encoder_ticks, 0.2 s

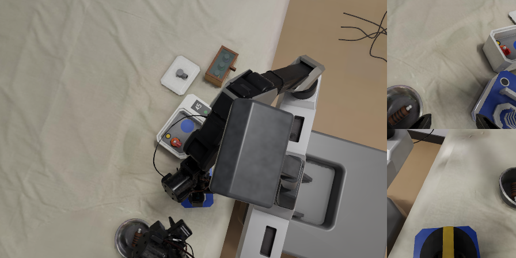R joints 63 128 -107 40 2 -46, 213 114 194, -11 44 -89, 96 27 2, 8. L joints -23 77 -48 18 -1 15, 278 213 238, 34 -28 -90, -60 -80 3, 40. Camera 235 71 1062, 5 -17 -98, -96 -28 0
2760,3509,831,2503,2076,1522,8,1783,2926,1503,2258,2039,2223,40

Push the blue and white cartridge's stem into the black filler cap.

2763,3523,809,2536,2069,1518,0,1777,2938,1477,2300,2109,2135,38
